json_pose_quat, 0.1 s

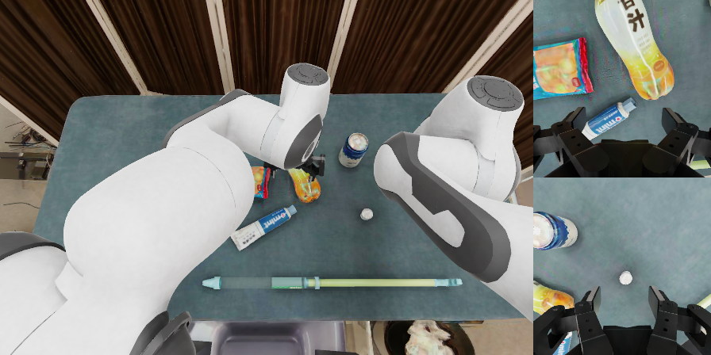R 498 -296 207, 2 -1 -100, -64 -77 0, 54. L 518 -53 141, -15 0 -99, -10 -99 1, 85. Camera 220 -12 859, 38 3 -93, 7 -100 -1
{"right": {"position": [0.498, -0.296, 0.207], "rotation": [0.003, 0.940, -0.342, 0.011], "gripper": 0.054}, "left": {"position": [0.518, -0.053, 0.141], "rotation": [0.002, 0.996, -0.050, -0.078], "gripper": 0.085}}

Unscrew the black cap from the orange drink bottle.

{"right": {"position": [0.493, -0.299, 0.253], "rotation": [0.000, 0.899, -0.437, -0.001]}, "left": {"position": [0.545, -0.076, 0.151], "rotation": [0.023, 0.992, 0.066, -0.102]}}
